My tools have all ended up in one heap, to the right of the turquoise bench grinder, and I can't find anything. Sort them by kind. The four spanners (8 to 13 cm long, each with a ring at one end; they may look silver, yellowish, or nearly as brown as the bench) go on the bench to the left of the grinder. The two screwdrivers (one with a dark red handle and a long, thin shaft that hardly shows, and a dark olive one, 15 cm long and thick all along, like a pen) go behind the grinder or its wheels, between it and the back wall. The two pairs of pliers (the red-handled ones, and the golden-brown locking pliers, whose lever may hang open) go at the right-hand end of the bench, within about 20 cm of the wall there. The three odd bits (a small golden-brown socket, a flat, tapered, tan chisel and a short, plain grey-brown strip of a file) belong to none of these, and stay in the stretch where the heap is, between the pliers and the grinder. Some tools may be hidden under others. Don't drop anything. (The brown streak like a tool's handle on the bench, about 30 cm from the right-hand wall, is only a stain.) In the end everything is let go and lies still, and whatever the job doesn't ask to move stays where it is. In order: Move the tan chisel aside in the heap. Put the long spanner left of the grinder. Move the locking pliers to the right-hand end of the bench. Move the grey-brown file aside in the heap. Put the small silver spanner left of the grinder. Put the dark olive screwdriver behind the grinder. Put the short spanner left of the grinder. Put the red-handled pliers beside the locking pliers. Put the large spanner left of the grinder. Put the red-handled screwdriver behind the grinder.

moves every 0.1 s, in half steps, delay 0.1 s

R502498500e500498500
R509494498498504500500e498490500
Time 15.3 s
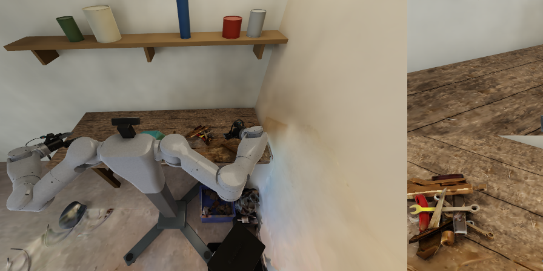C549 R542680416458559569586500551082e528633307 L295679409546525585588497453083e321657301

R517486498495508497500e497478497
R524480496493512496500e494466499
R528474495491512494500e494456499
R532470494487514493500e491446502
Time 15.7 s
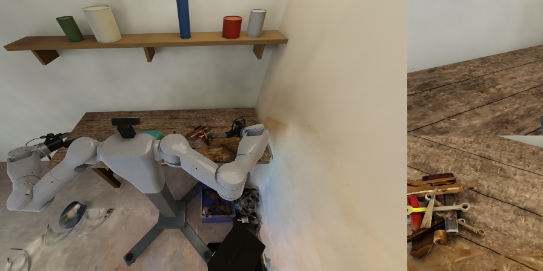C549 R546677416463561570589501546082e528628307 L295679409546525585588497453083e321657301

R533462498486518490500e490438506
R535458500484518488500e489430512
R528456505483516487500e487422519
R519456513481514487500e486418530
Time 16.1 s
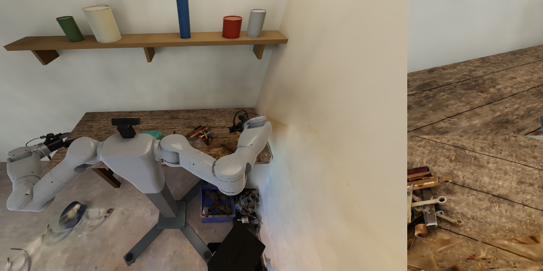C549 R552669417476569568594499535082e526616309 L295679409546525585588497453083e321657301

R511458521479514484500e484416539
R501462529479512484500e482416549
R485470535475508485500e481418559
R473482543473504485500e482422572
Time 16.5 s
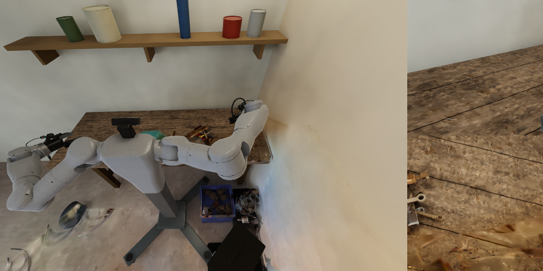C549 R554659422489579560596494526082e523600317 L295679409546525585588497453083e321657301

R458492551473500485500e480428582
R446506552470498486500e478436587
R434522551470496488500e479444594
R424536547469494490500e478456596
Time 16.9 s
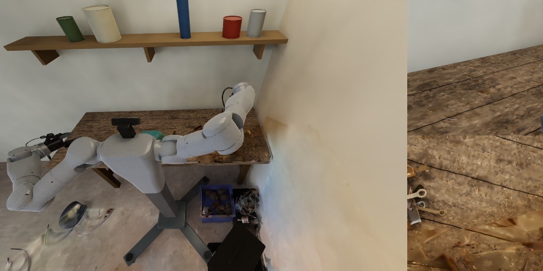C549 R545657433497589545596490526082e519587332 L295679409546525585588497453083e321657301

R416548541469492492500e478466598
R411556534469492492500e478476598
R412564523468490494500e478484596
R412566513470488497500e480494590
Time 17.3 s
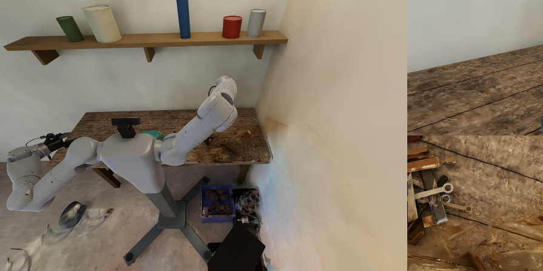C549 R526667441500597524594492533082e515581352 L295679409546525585588497453083e321657301

R418564506472490497500e482500582
R424560500474490498500e484506572
R433554496477492501500e486508563
R444546492481492501500e490508549
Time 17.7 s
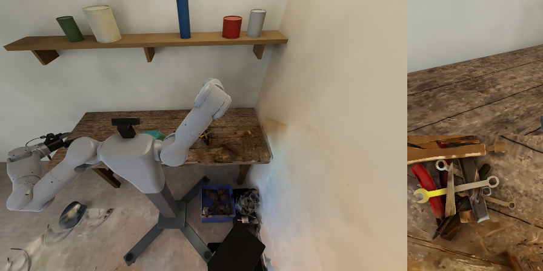C549 R511678442500600506592498539082e512581366 L295679409546525585588497453083e321657301

R461534492486494499500e491508535
R477520494492496498500e495504521
R490508498e498502508
hold
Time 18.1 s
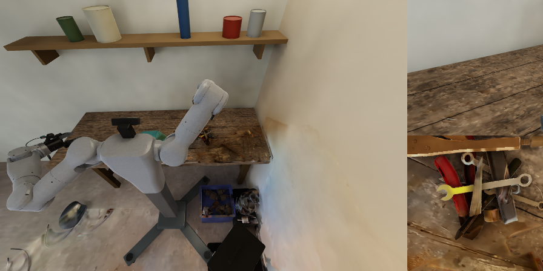C549 R505683441500600500591500542082e511582372 L295679409546525585588497453083e321657301

hold
hold
hold
R500528498507502504488
R501556496513504505488
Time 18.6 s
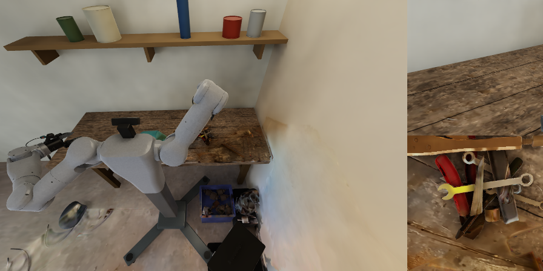C549 R505684441500600501591499542080e511583372 L295679409546525585588497453083e321657301

R501594486518508511469e521516497
R501618486523510514475e535530500
R505626479522510512467
R497622481519508513479
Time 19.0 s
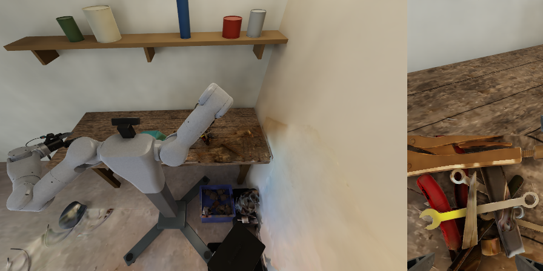C549 R506702442495598518593498538043e517587371 L295679409546525585588497453083e321657301

R492600490508504510489
R491584494499502506500
R495544503
R499518498
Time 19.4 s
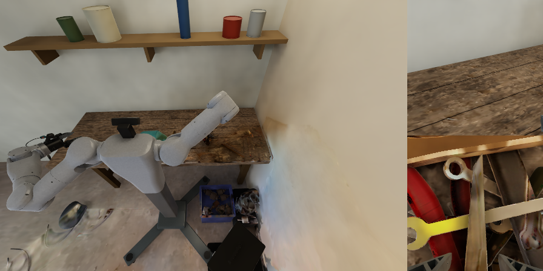C549 R505719441491596525594500535028e524597375 L295679409546525585588497453083e321657301

hold
hold
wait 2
R502504500
R501508502
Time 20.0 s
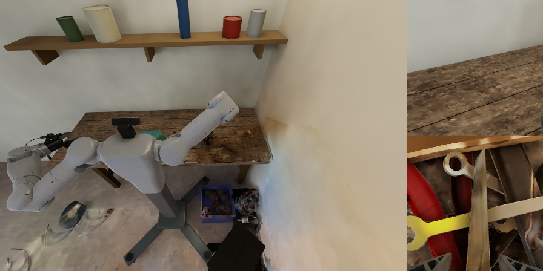C549 R505721441490597524594500535028e524599376 L295679409546525585588497453083e321657301

R501508502
R500508502
R500510502
R500510502
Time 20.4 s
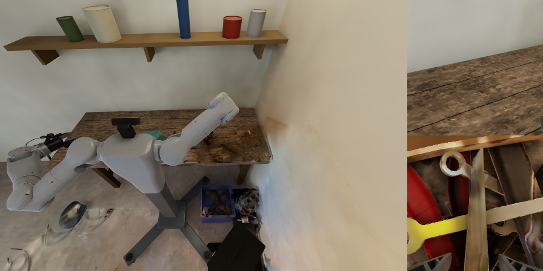C549 R506722441490597524594500535028e524600377 L295679409546525585588497453083e321657301

R500510502
R500510502
R500508502
R500504502
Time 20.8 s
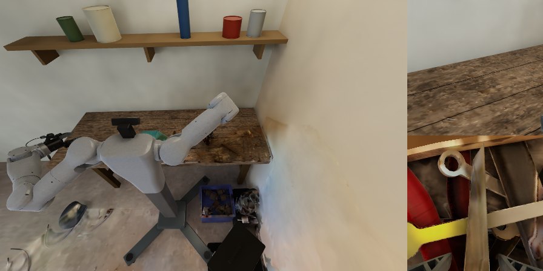C549 R505724442490597524594501535028e525601378 L295679409546525585588497453083e321657301

hold
hold
hold
R502500500500502500472
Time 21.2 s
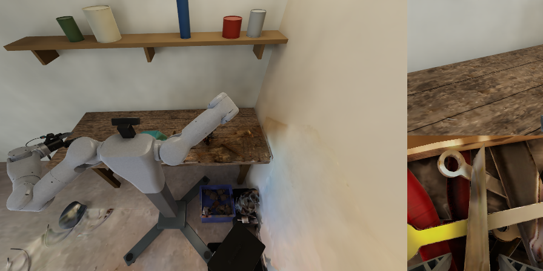C549 R505724442490597524594500535028e525601378 L295679409546525585588497453083e321657301

R500500500500502500472
R500500500500500500485
R500500500500500500487
R500500500500500500487
R500500500500500500487
R500486500
R500472500
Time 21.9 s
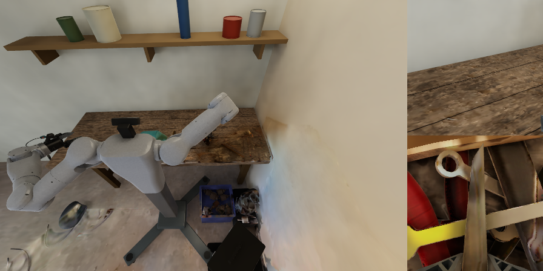C549 R505724442491597524594501535014e524600378 L295679409546525585588497453083e321657301

R500462500
R500458500
R502472500
R501488502
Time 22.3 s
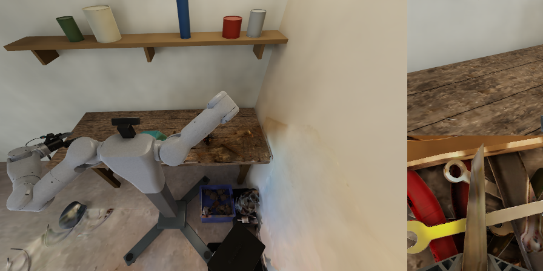C549 R505717442490596525594500535014e524597375 L295679409546525585588497453083e321657301

hold
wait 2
R484502480494500499490
R470506462487500495490
R448510437481498493490
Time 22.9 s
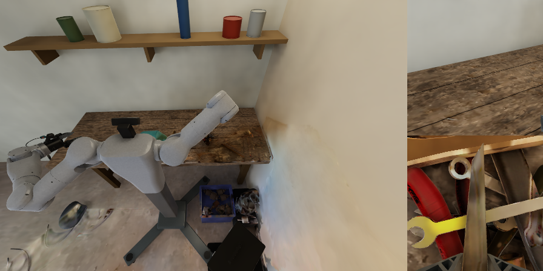C549 R503718438492598520594501534014e522596376 L295679409546525585588497453083e321657301

R433514423479498493490
R430528417473498491490
R435538422470496488490
R462548453482496491490
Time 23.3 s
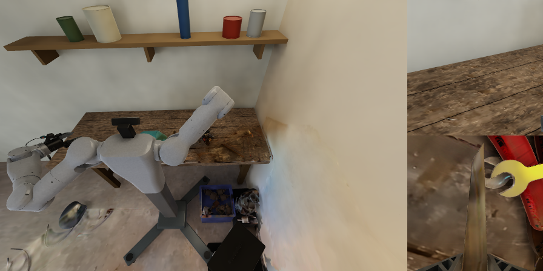C549 R490722423498600503594501533014e518595381 L295679409546525585588497453083e321657301

R486552480493496496490
R500544494
R500534498
R500518500500500500514
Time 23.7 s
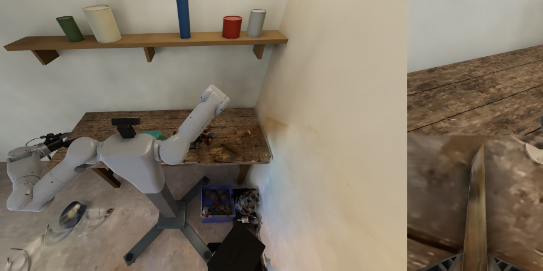C549 R488730421500600500594500535014e515598389 L295679409546525585588497453083e321657301

R500508500500500500512
R500502502500500500510
hold
hold
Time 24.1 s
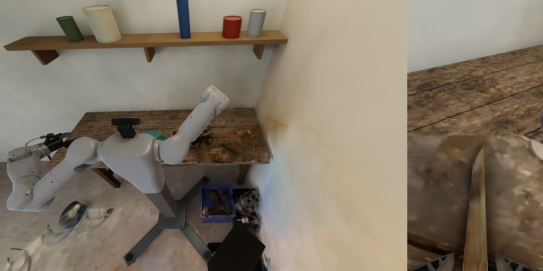C549 R488731421500600500594500535025e515599389 L295679409546525585588497453083e321657301

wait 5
R502472500
R502446500
R499430504501476504500
R499426504498452508500
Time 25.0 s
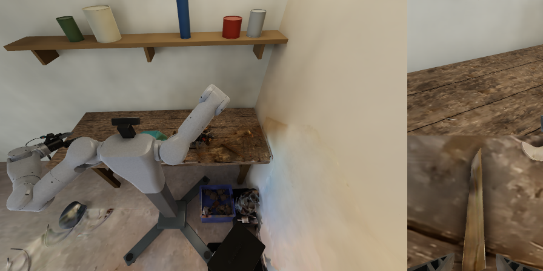C549 R488723420499600499591502542025e516595385 L295679409546525585588497453083e321657301

R502432507498442510500
R503438511500438510500
R512450519501436511500
R518460527501436513500
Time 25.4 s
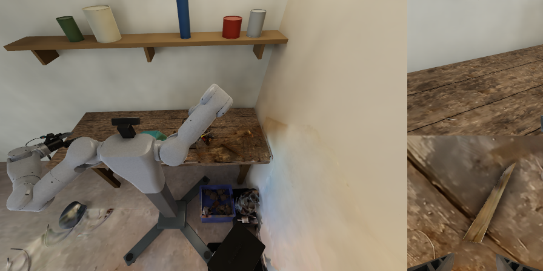C549 R489711422493600495561509578025e516591378 L295679409546525585588497453083e321657301

R530470536501436513500
R536476544503436511500
R546486555503436511500
R550492564503436513500
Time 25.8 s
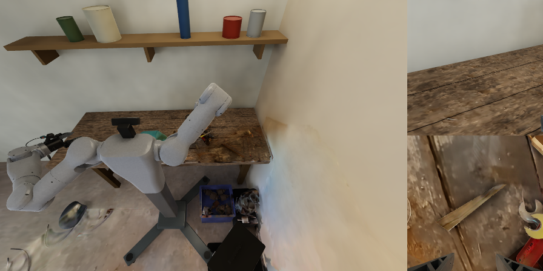C549 R494706429487599492522511597025e515591379 L295679409546525585588497453083e321657301

R550496566503438513500
R547500561505438514500
R546502557506438516500
R544504554506440516500
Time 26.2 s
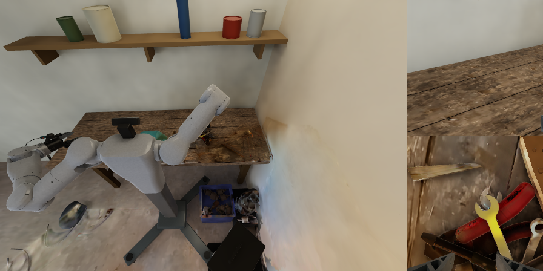C549 R503705442481597488474507596025e516597387 L295679409546525585588497453083e321657301

R538504547505452512500
R530504536504462509500
R516504518503480505500
R507504506
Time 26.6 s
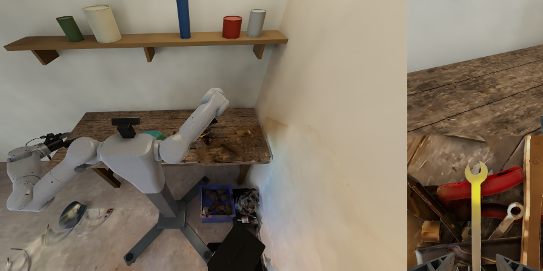C549 R509705450477596485444500583025e516605393 L295679409546525585588497453083e321657301

hold
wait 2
R495518497
R489536493
R485554486
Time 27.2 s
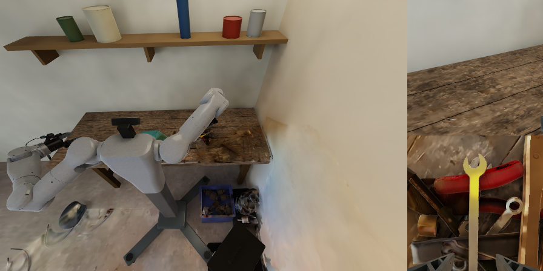C549 R509708450477596486443499582025e516607394 L295679409546525585588497453083e321657301

R483562485
R483560485
R485554486
R490530491
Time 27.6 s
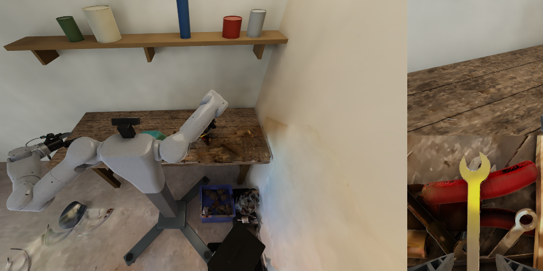C549 R506718449477596486443499582025e516610396 L295679409546525585588497453083e321657301

R495512495
Re507506498
Re507506498
hold
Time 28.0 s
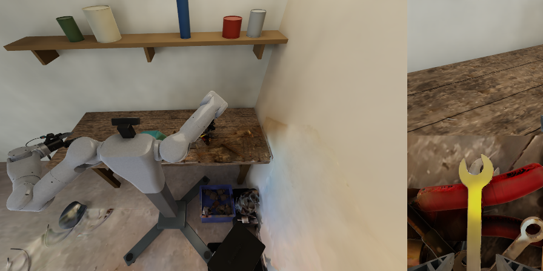C549 R505721448477596485443499582025e516611397 L295679409546525585588497453083e321657301

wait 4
R500502500
R498506500
R496508499
R496510499
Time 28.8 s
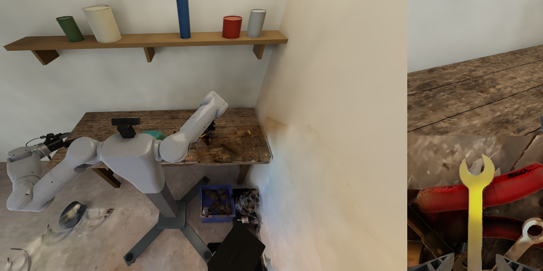C549 R505722448477596485443500582025e516612397 L295679409546525585588497453083e321657301

R496510499
R497508497
R496508499
R496510499
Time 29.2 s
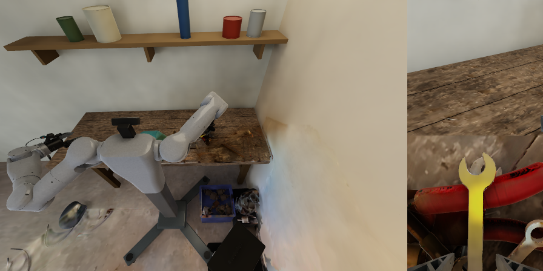C549 R505723447477596485443499582025e516613398 L295679409546525585588497453083e321657301

R496510499
R498504500
hold
hold
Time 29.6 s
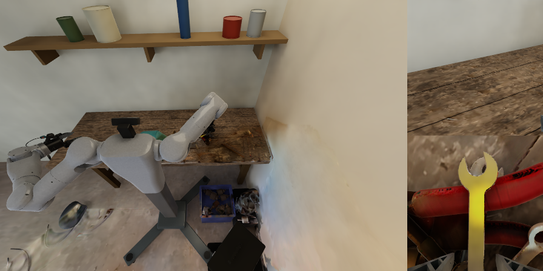C549 R505725447477596485443500582025e516613398 L295679409546525585588497453083e321657301

hold
R498500501500500500475
R498500501500500500475
R498500501500500500487
R500500500500500500492
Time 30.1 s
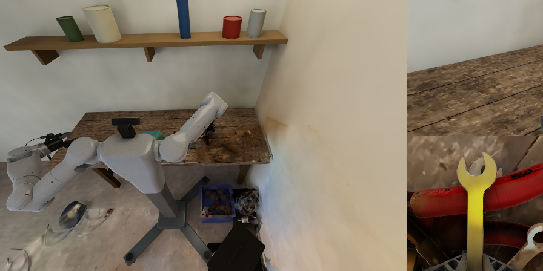C549 R505725447477596485443500582008e516613398 L295679409546525585588497453083e321657301

R500500500500500500492
R500500500500500500492
R500484500
R500468500
R501442502
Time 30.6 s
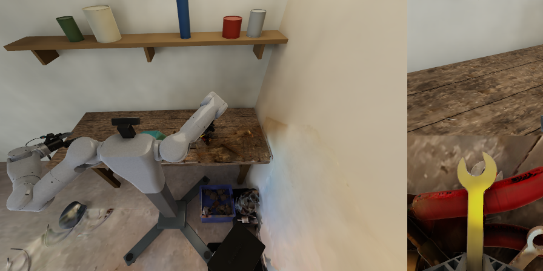C549 R504723447477596484443500582008e516612397 L295679409546525585588497453083e321657301

R503428503
R503410505
R501402504
R503412505
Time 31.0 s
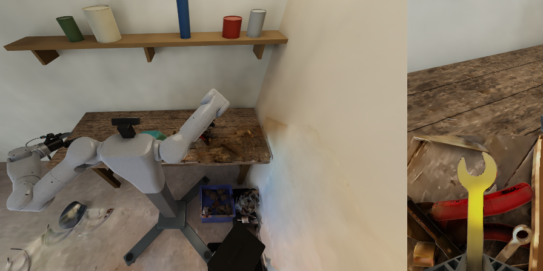C549 R504706447477596484443501582008e517605392 L295679409546525585588497453083e321657301

R503428505
R504462501
R502486500
hold
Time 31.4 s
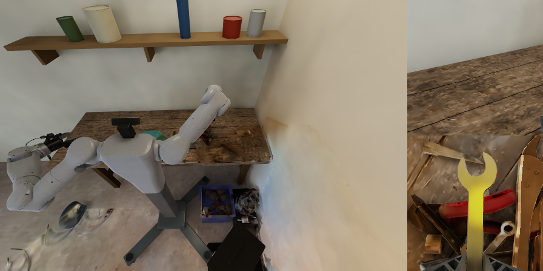C549 R504697447477596485443499582008e517600389 L295679409546525585588497453083e321657301

hold
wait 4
R475502502500506502492
R445506505500512502492
R405508507501516504492
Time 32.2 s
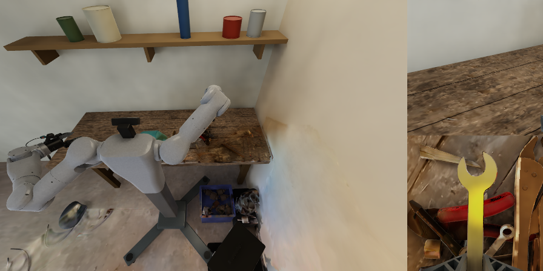C549 R500698447476596486448499585008e515599389 L295679409546525585588497453083e321657301

R381508507501520504492
R369508506501522504492
R364508507500524506492
R360510506499524506492
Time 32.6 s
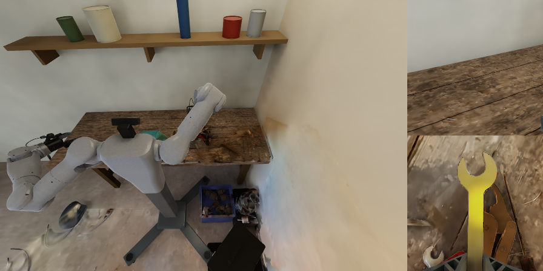C549 R478699450470595491462497593008e511597392 L295679409546525585588497453083e321657301

R361512503499524506492
R361514503499522506492
R363514503498522508492
R361516503496522507492
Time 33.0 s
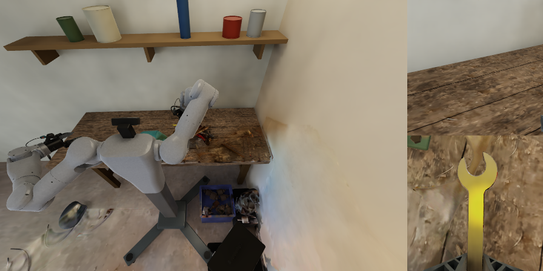C549 R451701452464593498482495598008e502596397 L295679409546525585588497453083e321657301

R362516501496524507492
R362516501496522509492
R360516500496522509492
R359516504496522509492
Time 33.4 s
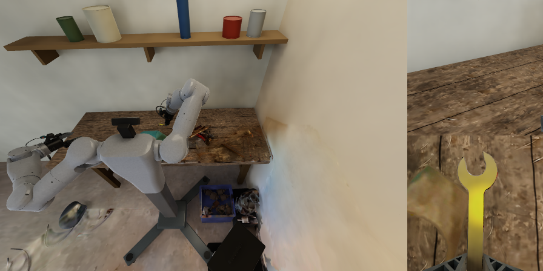C549 R421704454458591504504497600008e490599406 L295679409546525585588497453083e321657301

R359514504496522509492
R361514504495522511492
R357514502495522511492
R357516502495522511492
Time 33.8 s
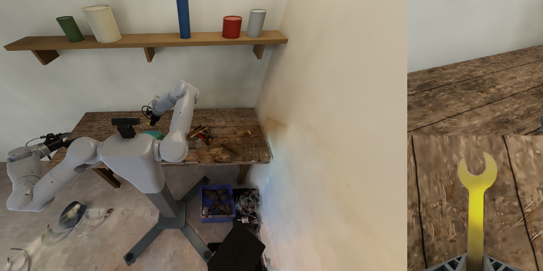C549 R397705456453588509520500598008e479605412 L295679409546525585588497453083e321657301

R356516499495522513492
R358516500493522513492
R356516499493522513492e398546505
R356524497494522515492e391552498
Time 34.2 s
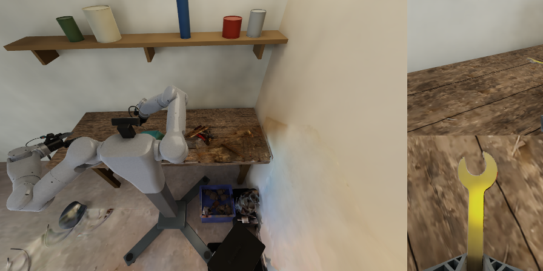C549 R366708458447584515540508591008e461616416 L295679409546525585588497453083e321657301

R359536494495520513492
R398564479494510509492
R428584466497502505492
R466580473
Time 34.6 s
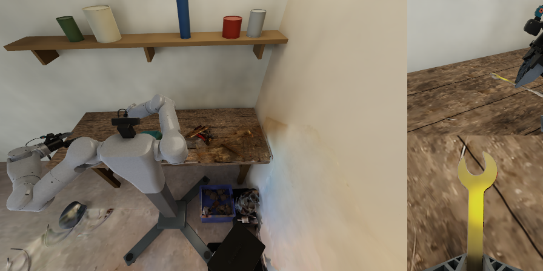C549 R347716457443580519547513587008e446626415 L295679409546525585588497453083e321657301

R480562481e464534487
R489546495e470524488
R492542500
R494526499500500500514
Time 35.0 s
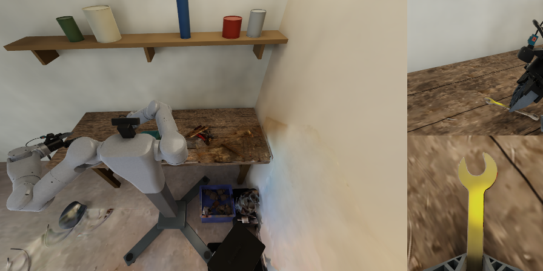C549 R343728455443580519547513587009e439634413 L295679409546525585588497453083e321657301

R499516496499500498510
R499506498500500500507
hold
R501504496
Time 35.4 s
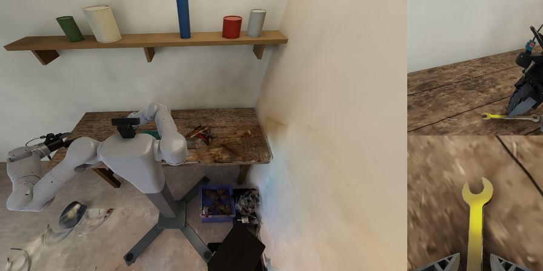C549 R343729455443580519547513587018e438636413 L295679409546525585588497453083e321657301

R501504496
R500502498
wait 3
R506474508
R512448517
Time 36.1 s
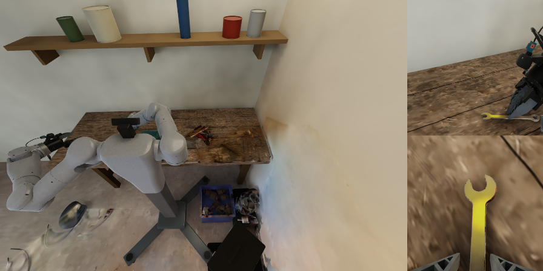C549 R344729454444581518547513587018e439633413 L295679409546525585588497453083e321657301

R521408532504492493500
R530386538507484487500
R565392537512478484505
R600416529513476483505
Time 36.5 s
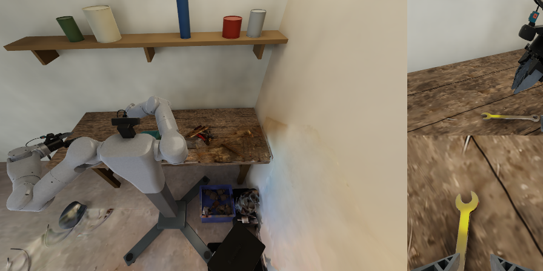C549 R349714458447584515540509591019e443623413 L295679409546525585588497453083e321657301

R630448518508480484506
R637466513508482485500
R643478507506480485505
R641478504506480485500
